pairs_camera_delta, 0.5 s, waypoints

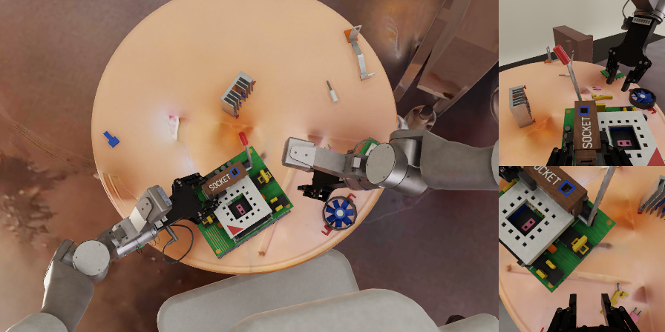R 109 24 1236, -49 9 87, 23 -95 22, 31. L -65 39 1201, 80 -45 39, 55 82 -19, 32. Camera 1304, 0 -23 -97

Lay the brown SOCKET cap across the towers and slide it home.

R: position x=+0 y=+0 z=+0 rotation rx=+0.0 ry=+0.1 rz=+0.0 grip=-1 | L: position x=-2 y=+2 z=+0 rotation rx=+0.0 ry=-0.1 rz=-0.5 grip=+15
